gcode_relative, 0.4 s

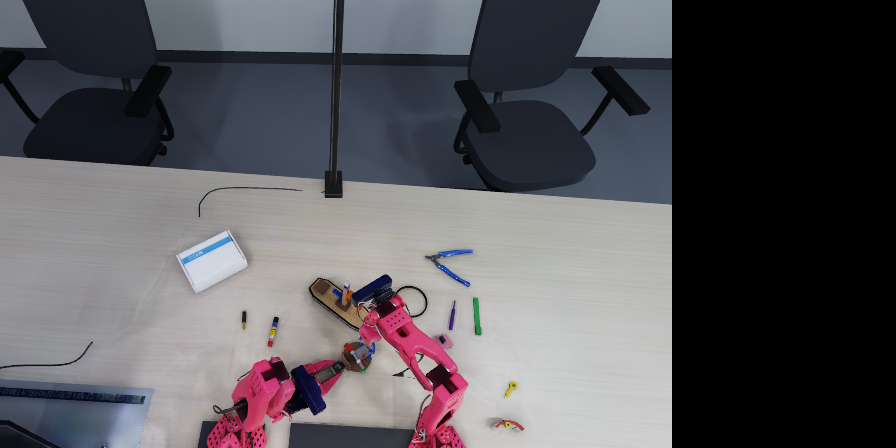R 185 -67 64, 6 2 -100, -66 75 -2, 3. L 123 15 18, 51 -74 -43, -83 -56 0, 19. Camera -105 24 878, 57 0 -82, 4 -100 3

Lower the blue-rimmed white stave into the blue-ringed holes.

T1 G91 G1 X-0.7 Y-0.8 Z-10.0 A-1.6 B2.1 C-0.1 S0.0
T2 G91 G1 X0.0 Y0.0 Z0.0 A0.0 B0.0 C0.0 S0.0
